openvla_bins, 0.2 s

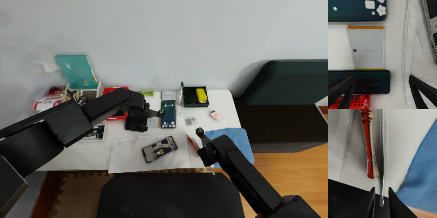R 183 209 618, 0 52 86, 90 -37 22, 21. L -98 63 677, 2 49 87, -2 87 -49, 84. Base. Camera 669, 0 -50 -86

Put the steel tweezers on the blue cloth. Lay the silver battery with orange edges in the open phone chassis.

130 128 128 128 129 127 54 136 121 137 126 124 125 214 128 128 128
